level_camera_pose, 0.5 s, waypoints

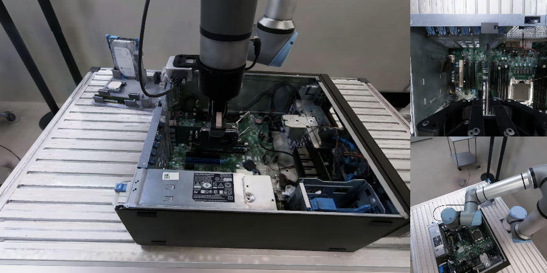R 35 327 320, 1 100 0, 3 0 100, 13. Camera 468, 3 72 69, 100 -4 0
R509582330501600500503500600013

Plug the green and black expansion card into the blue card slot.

R508591332501600500503500600000
